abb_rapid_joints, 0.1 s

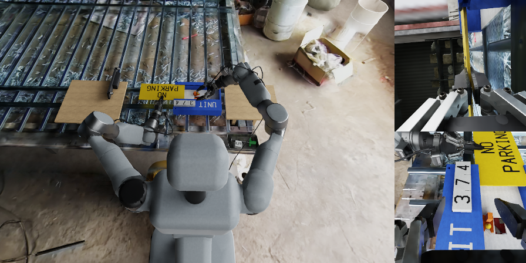R joints 30 67 -70 41 61 -6 -75, 652 -4 210, -2 76 -65, 100 3 0, 70. L joints 150 51 -64 -90 -34 20 -61, 693 217 130, 98 -17 0, 0 0 -100, 3. Camera -197 8 1206, 51 -1 -86, 2 -100 3
T_ROB_R: MoveAbsJ [30.1,66.6,-70.0,40.9,60.7,-5.9,-75.0], vmax, fine, tool0;
T_ROB_R: g_MoveTo 69.8;
T_ROB_L: MoveAbsJ [150.0,51.4,-63.8,-89.8,-34.2,19.7,-61.2], vmax, fine, tool0;
T_ROB_L: g_MoveTo 3.1;

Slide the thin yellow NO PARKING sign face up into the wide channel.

T_ROB_R: g_MoveTo 70.4;
T_ROB_L: MoveAbsJ [150.6,52.7,-64.7,-90.4,-35.1,21.2,-61.5], vmax, fine, tool0;
T_ROB_L: g_MoveTo 0.0;
